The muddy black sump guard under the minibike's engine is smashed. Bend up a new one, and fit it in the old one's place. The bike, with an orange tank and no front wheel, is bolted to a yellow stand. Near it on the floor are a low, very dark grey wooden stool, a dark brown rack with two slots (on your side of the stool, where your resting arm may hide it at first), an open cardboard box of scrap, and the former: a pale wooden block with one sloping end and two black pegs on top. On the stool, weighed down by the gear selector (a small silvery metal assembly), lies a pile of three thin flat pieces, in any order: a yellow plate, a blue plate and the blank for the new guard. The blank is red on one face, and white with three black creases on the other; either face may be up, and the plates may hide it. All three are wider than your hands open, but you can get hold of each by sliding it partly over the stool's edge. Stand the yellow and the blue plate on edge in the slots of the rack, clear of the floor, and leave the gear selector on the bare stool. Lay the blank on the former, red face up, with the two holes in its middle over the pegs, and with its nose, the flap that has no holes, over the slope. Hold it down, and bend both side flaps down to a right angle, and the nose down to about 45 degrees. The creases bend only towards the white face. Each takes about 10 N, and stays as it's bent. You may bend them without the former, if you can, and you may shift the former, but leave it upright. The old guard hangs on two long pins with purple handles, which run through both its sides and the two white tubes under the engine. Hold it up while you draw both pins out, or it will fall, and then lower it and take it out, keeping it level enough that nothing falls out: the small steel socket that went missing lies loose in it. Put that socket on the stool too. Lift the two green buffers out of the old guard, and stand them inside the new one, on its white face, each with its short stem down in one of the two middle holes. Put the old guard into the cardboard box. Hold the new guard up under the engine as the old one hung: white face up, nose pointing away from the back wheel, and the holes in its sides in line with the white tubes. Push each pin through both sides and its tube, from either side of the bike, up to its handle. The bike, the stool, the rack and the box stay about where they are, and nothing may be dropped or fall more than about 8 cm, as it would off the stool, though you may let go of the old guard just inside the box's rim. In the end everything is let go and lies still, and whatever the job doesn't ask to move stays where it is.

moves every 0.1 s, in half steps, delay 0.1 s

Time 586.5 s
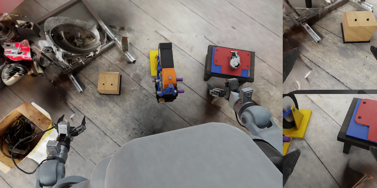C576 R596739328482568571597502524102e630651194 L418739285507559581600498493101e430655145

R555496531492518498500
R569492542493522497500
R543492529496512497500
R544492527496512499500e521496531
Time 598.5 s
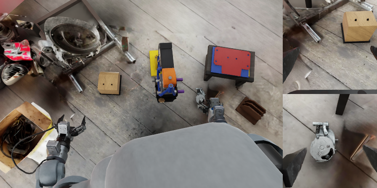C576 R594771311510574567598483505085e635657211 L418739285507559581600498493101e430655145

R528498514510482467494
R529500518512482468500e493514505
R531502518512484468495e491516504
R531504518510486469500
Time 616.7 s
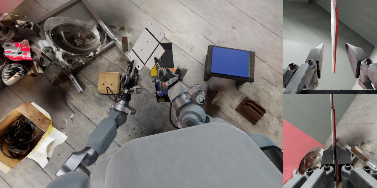C576 R515693340457520588569570519004e623677223 L494714344531452582569571515034e435698221

L506484520
L500492508
L496500501500498500466
L496500501500498500466
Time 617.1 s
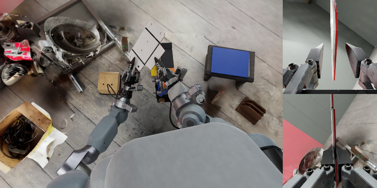C576 R515693340457520588569570519004e623677223 L495712347531452582569571515029e436698222

L496500501500498500477e493498505
Le493498505
hold
hold
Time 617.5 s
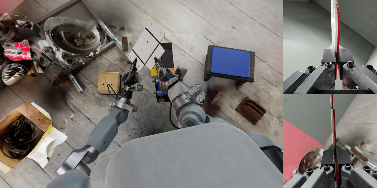C576 R515693340457520588570569519004e623677223 L495712347531452582569571516004e435697223

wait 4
R500500500500500502519
R500500500500500502519
R502502500500500500516
R504506501498502498505 L502496498
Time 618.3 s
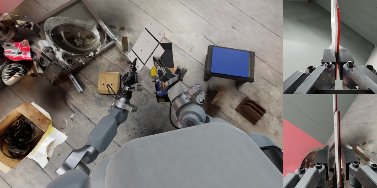C576 R515692340456519588569570519019e623677223 L494713347531452582568571516004e435697223

R504506501 L502496498
R504506501 L502496498
R504506501 L500496498
R516490523491490496500 L500496498
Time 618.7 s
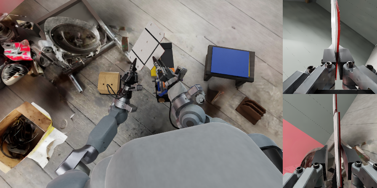C576 R515692340457519588569570519022e623676224 L494713347531452582568571516004e435697223

R528472544481480494500
R540444567485480493500
R538442568485480493500
R526462566489486494500
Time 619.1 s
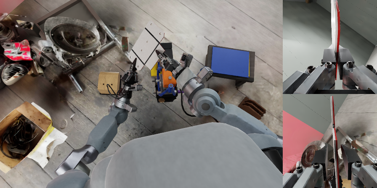C576 R518688347445532577568571518022e631669234 L495713347531452582568571516004e435697223

R516474562497494493500
R507496546497496495500
R508498532
R505504525
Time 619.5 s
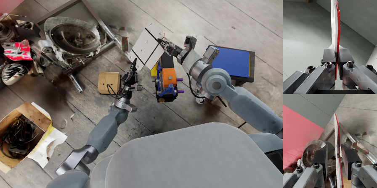C576 R519683357441536572568571520022e633667244 L495713347531452582568571516004e435697222

R502508523
R498510522
R500510518
R501508516
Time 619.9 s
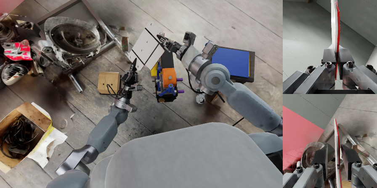C576 R519683360441536572568570520022e631669246 L495713347531452582569571516004e435697222

R501508516
R500508518
R501508515
R504508509
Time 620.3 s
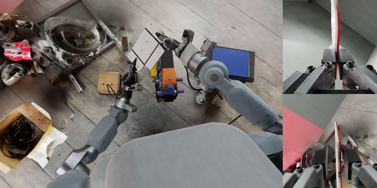C576 R518683363441536572568570520022e630670248 L495713347531452582569571516004e435697222

R506508503
R506508503498502498478
R506508503498502498478e494506497
R504506503498502500487
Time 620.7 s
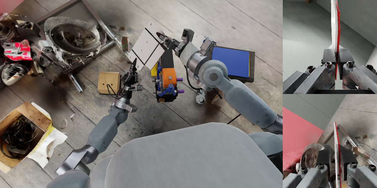C576 R518684364442537573569570520004e629671249 L494712347530451582569571516004e435697222

R502504500
R504506501
R504504501
R502504500
R502504500
R502504500
R502504500
R502504500
hold
R498502500509492487497 L500500500493502513496
R496500499519486477497 L500500500489502524496
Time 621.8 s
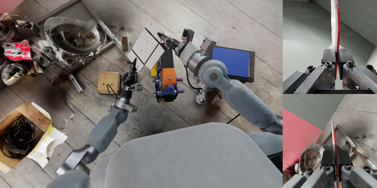C576 R518684364442537573570569520004e629671249 L495713347532453583567573515004e434697222

R493496497521484474497 L494492497488502528496
R494498499522484472497 L494490497489502526496
R494498499524484472497 L493488497489502526496
R494498499526484472497 L494488497486502528496
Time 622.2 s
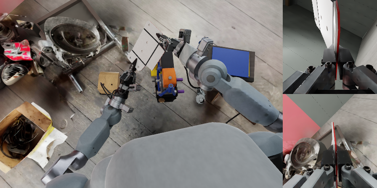C576 R516684363441537572577552537004e632667252 L495714347542469586551586506004e423693216

R496500497526486472497 L494488497486502528496
R496498499526486472497 L496486497487500526496
R496498499526486472497 L498488498485500526496
R496498499526486472497 L498488498485500526496
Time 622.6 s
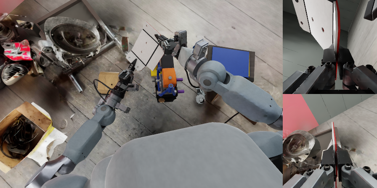C576 R514684361440535572580525555004e634663255 L495714346547491588529595494004e412687212

R498500500526486472497 L496486499485500526496
R498500500525486474497 L498488500485500526496
R498498500527488475497 L498486500487500526496
R496498497527488475497e505490505 L498488502484500528496
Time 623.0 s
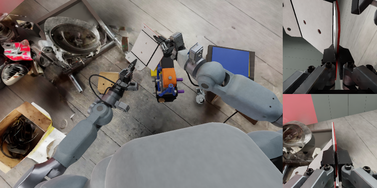C576 R512684360438533571576503564004e636660257 L494714346547509588513598483004e406682211

R498500498527488475497 L500488502484500528496
R500500500529488475497 L500486502485500526496
R498502500529488475497 L500490502483500525496
R498502500529490475497 L500490502483498525496
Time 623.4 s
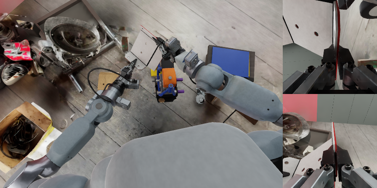C576 R511685358437530572569477569004e637658258 L494713345543529585494595470004e402679215

R498500500529490475497 L502490502483498525496
R500502500529490475497 L502490502483498525496
R504502501531490476497 L503490505483498525496
R504504501531490478497 L504490503483498525496
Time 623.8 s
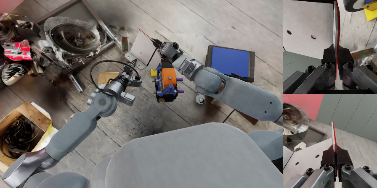C576 R509686356436526572557452567004e637656259 L494713345535549580477587457004e401678223

R504504503531492478497 L504492503481498525496
R502504502531492478497 L503492505481498525496
R504504503531492478497 L505492507481498525496e535508570
R505504505533492478497 L505492505481498523496e541508571
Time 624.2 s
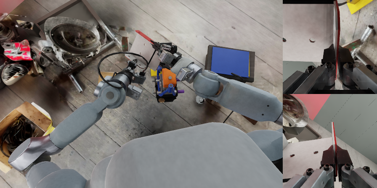C576 R508688355434520572543431559004e638655260 L494713345522566572462574444004e404678236

R507502507519496485497 L505494505489498512496
R503498505507498495500 L505496505
R500498500502500498495 L504498503
R500496500502500498495 L504498503
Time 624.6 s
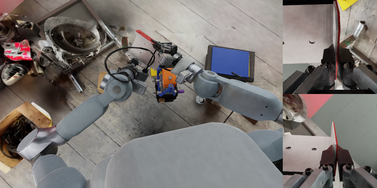C576 R509689356434518573536422552006e638654261 L494713345516572568457567439004e409679244

L504496503
L504496503
L504496503
L504496503
L504498503
hold
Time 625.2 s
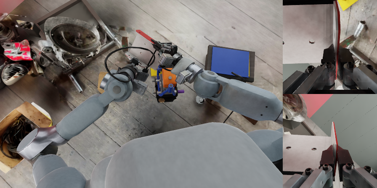C576 R509689356434518573535422551006e638654261 L495713346516572568457567439004e409679244

hold
hold
R498500498500500502520
R498500498500500502520
R500502500500500500517
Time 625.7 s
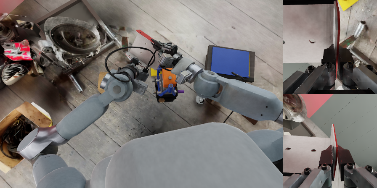C576 R509688356434517573535421551014e638654261 L495713346516572568457567439004e409679244

R506506503498502500505
R506506503
R506506503
R505508505
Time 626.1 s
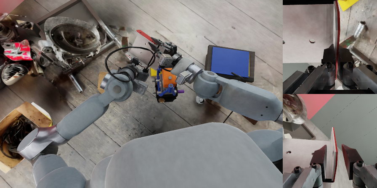C576 R508688355433517572535422551025e639653260 L495713346516572568457567439004e409679244

R526502483
R545496460
R553494447
R534498464
R532504459503494493500 L478514498492510500496
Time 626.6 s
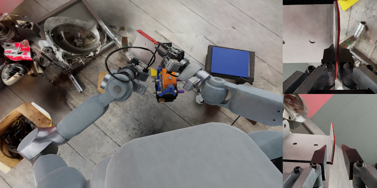C576 R515686348434517573536422551025e644643257 L495713346516572568457567439004e409678244

R539504448509492487500 L460530496485520503496
R535510456505494487500 L448528506489512506496
R515518464508488481500 L448530504485514503496
R508520471515484474500 L446540496481522502496
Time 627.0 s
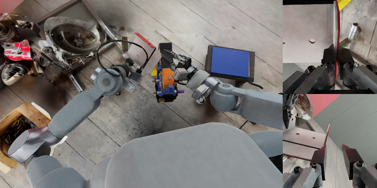C576 R521686340431519570526416548025e648631255 L490718344523578558449561439004e404675243

R507520485507490483500 L446526508489510504496
R502522488508490481500 L450528505487512504496
R499524485515486474500 L452538495481522502496
R499526485518484471500 L424548501478522506496e486480509
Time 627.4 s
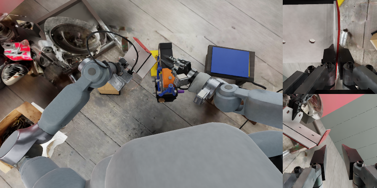C576 R521690335427523564508410542025e648627255 L482724343530584545440554441004e399670243

R499526485518482471500 L426548504478522506496
R498526487518482471500 L454528505487510504496
R498526489518484471500 L478510508
R498526489518484471500 L496504499
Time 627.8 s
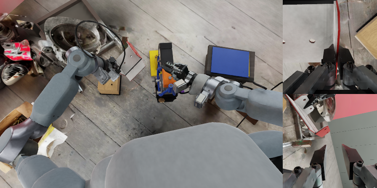C576 R520695330424531558484406529025e648626255 L472730343532589532431545443004e397667245

R494524487518482471500
R490524488518482471500
R488524489518482473500
R481528492518482473500
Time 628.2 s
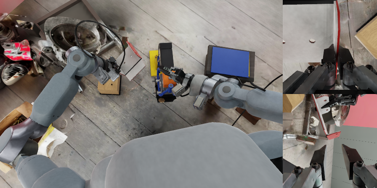C576 R518702327424541551458410510025e648629256 L471731343532589532431545443004e397667245

R476532495518482473500
R470526508511490484500
R472522517505498495500e483562503
R478520520502500498500e484556501
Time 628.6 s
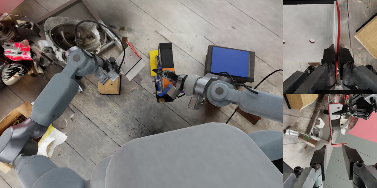C576 R513707327426546548447415498025e646636257 L471731343532589532431545443004e397667245

R485518515
R489514514500500498500
R489512512
R491510513
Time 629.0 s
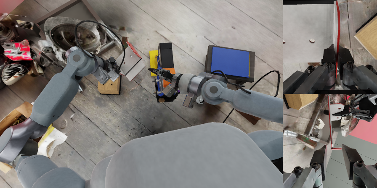C576 R509709329426546548446416497025e643644258 L471731343532589532432545443004e397667245

R492512511500500498500
R492512511
R492510511
R497508507
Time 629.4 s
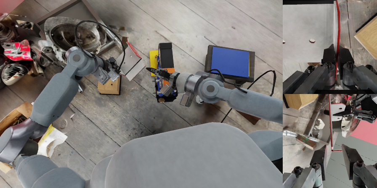C576 R507711330426546548445416497025e642647259 L471731343532589532432545443004e397667245

R501504506
R503504505
R503504505
R504504503
R502502502
R502502502
R502502502
R502502502
R502502502
R502502502
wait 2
R483514513
R469524521
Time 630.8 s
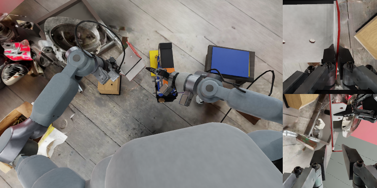C576 R506712331426547548445416497025e641649259 L471731343532589532432545443004e397667245

R468524518
R477518516
R479514514
R483512513
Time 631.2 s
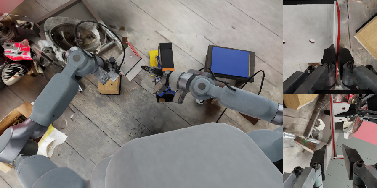C576 R501716335426547548445416497025e636657262 L471731343532589532432545443004e397667245

R486510509
R493506505
R493506505
R491508506
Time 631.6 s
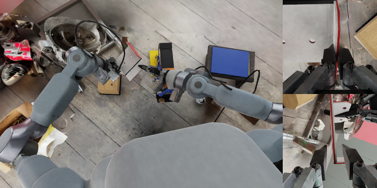C576 R498718336426547549445416497025e633660263 L471731343532589532432545443004e397667245

R489508506
R491506506
R493506505
R495504503
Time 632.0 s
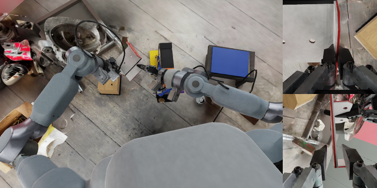C576 R496719337426547549445416497025e632662264 L471731343532589532432545443004e397667245

hold
R500500500500498498475
R500500500500498498475
R500500500500500500485
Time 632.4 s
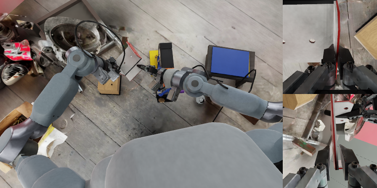C576 R496719338426547548445417497010e631663264 L471731343532589532432545443004e397667245

hold
hold
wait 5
R511508496492506488497 L509504494511492506496
R522518490482510478497 L517510485522482512496
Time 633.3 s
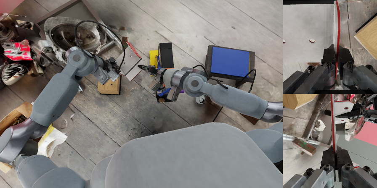C576 R496720338427549548444417499004e631663264 L472731343531589534432545443004e397668244

R523518488478512475497 L523510478526482515496
R520516492481510480497 L520506480522486512496
R515512495487508483497 L520504483517488509496
R510508500494506491497 L514502491509494504496
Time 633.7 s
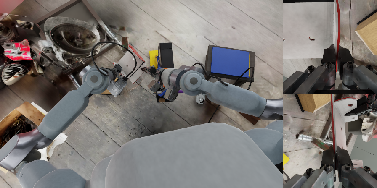C576 R500723335439565546433427514004e629664267 L474733340517585550434548442004e398671238

R508506502494504491497 L512502492507496503496
R510508500492506488497 L514502492509494504496
R514510501492508488497 L516502491511492506496
R512510500492508488497 L516504489511492506496
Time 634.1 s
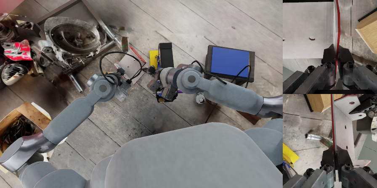C576 R502724335445571544429433520004e627665269 L476734339511582557435549442004e400674236

R512510500492506488497 L516504489509494504496
R508506502495504493497 L512502492506496501496
R506502503 L509498498
R503500505 L506496499
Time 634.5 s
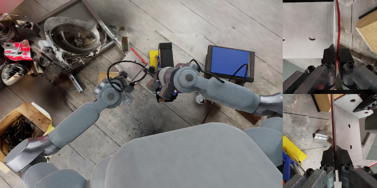C576 R503726334451576543426438525004e624667271 L477735337506579561437550441004e402676234

R503500505 L506496499
R503500505 L506496499
R503500505 L506496499
R503500505 L506496499
R503500505 L506496499
R503500505 L506498499
R503502505 L506498499
R503500505493506493497 L506498501
R503500505484512487497 L506498501
R501498506490508490497 L506496501
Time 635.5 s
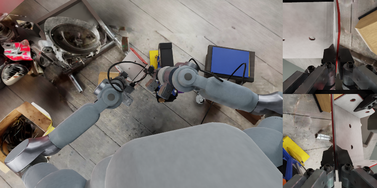C576 R503726333454579541425441530004e623668273 L477735337506579561437550441004e402676234

R500498508 L504496503
R503500505 L504496501
R503500505 L504498501
R503500505 L504498501
R503500505 L504498501
R503500505 L504498501
R501500504 L504498501
R501500504502500500519 L504498501
R501500504502500500519 L504498501
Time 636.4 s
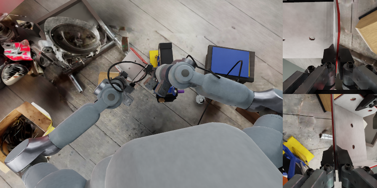C576 R503725334457581540424444533005e620669276 L477735337506579561437551441004e402676234

R502502500500500500516 L504498501
R502502498498500498505
R502502498
hold
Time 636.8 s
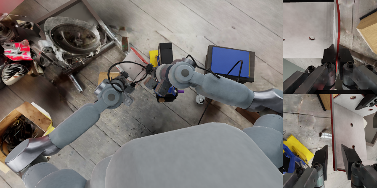C576 R503726335458581540424444533022e620669276 L478735337507579561437551442004e402676234

hold
R515476487500500502500
R529454475
R540440473
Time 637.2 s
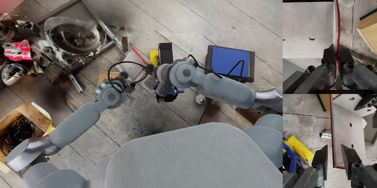C576 R505723333458581540424444534022e622667275 L478735337507579561437551442004e402676234

R550454483505502507500
R564468498508504512500
R576484499508506512500
R573488502508506512500 L484510478497504506496
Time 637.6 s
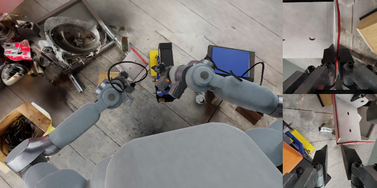C576 R515714332454577544429438533022e634656267 L478735337507579561437551442004e401676234

R573496504506506511500 L466522455496508509496
R574498508508504512500 L454530442494508511496
R550502504505502507500 L474522458495506507496
R554510504503504507506 L476520459497506507496
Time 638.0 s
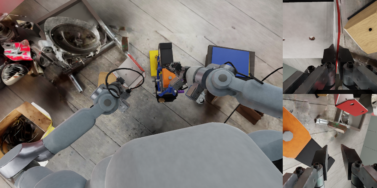C576 R528712334448569550436430531022e646637258 L472739330505581559431545443004e397672229

R560504508506506511506 L467524451496508509496
R582510510506508509505 L457532437494508511496
R553510502505504507500 L474520458497504507496
R553518500505506505500 L474520456497506507496
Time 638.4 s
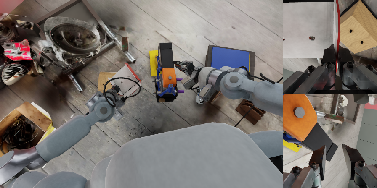C576 R539711337445562556444423530027e649621255 L466743321502583556426539445004e392668224

R559518499506510509500 L467524451496508509496
R579526501506512509500 L455532438494508511496
R553522498503506505500 L474522456495506507496
R553528498506508503505 L474524458495506507496
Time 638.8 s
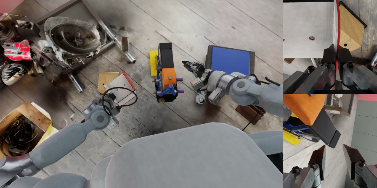C576 R551715338444555562451418529027e649612255 L458749311499584554421532448004e388663218

R557526501509512508505 L466528453496508509496
R574542496507516507500 L455536440493508513496
R552530496505510505500 L474524456494506509496
R546534495506510503500 L475528462494506509496e496492479
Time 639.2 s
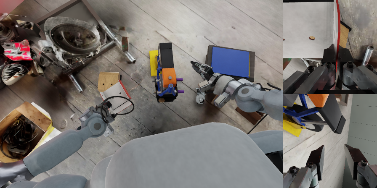C576 R562719339447547570458413527032e649612255 L452754302496586551416525451004e385659214

R552536496509514506500 L468536457496508511496e494490476
R565548492507516507500 L455546446493508513496
R544538492503510505500 L469534461494506509496
R544538494506512503506 L473542472494506511496
